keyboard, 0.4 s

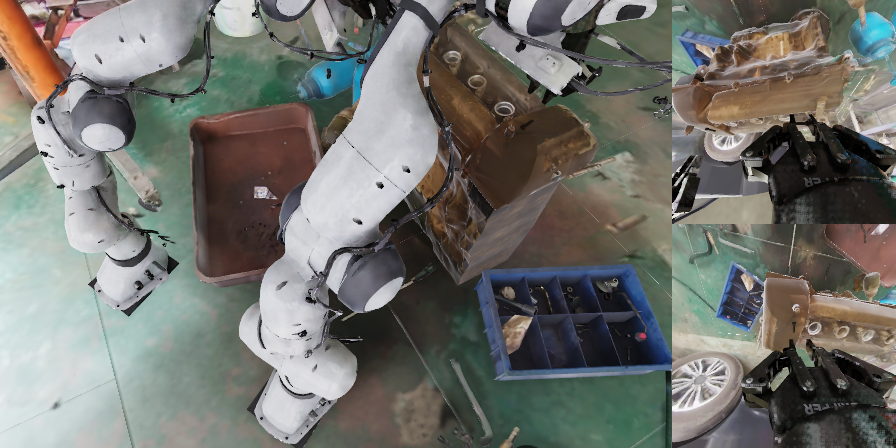R 341 502 557, 20 97 16, -61 -1 79, 26. L 147 559 776, 64 75 18, -27 0 96, 28. Camera 1198, 0 86 51, 100 0 0

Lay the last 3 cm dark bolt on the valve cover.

L> d19 r14 w17 l1 x28
